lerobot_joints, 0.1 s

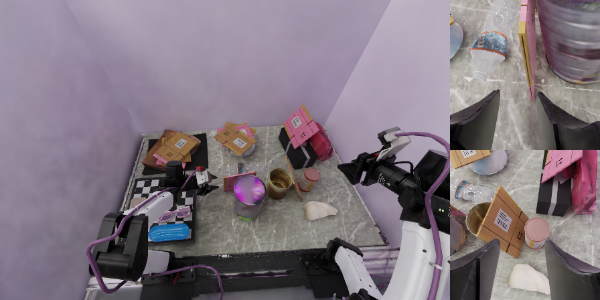R joints -31 46 73 -55 -44 -21, 220 -313 347, 90 26 -34, 28 -96 0, 48. L joints -8 83 36 12 63 45, 304 116 127, 24 -94 -25, -96 -18 -23, 39. Camera -82 72 826, 63 -1 -78, -5 -100 -3
{"right_j1.pos": -31.3, "right_j2.pos": 45.9, "right_j3.pos": 72.6, "right_j4.pos": -55.2, "right_j5.pos": -44.0, "right_j6.pos": -20.6, "right_grip.pos": 54, "left_j1.pos": -8.3, "left_j2.pos": 83.0, "left_j3.pos": 36.2, "left_j4.pos": 12.2, "left_j5.pos": 62.7, "left_j6.pos": 44.7, "left_grip.pos": 45}

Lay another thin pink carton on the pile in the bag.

{"right_j1.pos": -31.3, "right_j2.pos": 45.9, "right_j3.pos": 72.6, "right_j4.pos": -55.2, "right_j5.pos": -44.0, "right_j6.pos": -20.6, "right_grip.pos": 54, "left_j1.pos": -9.5, "left_j2.pos": 86.0, "left_j3.pos": 35.4, "left_j4.pos": 14.4, "left_j5.pos": 64.4, "left_j6.pos": 41.6, "left_grip.pos": 45}
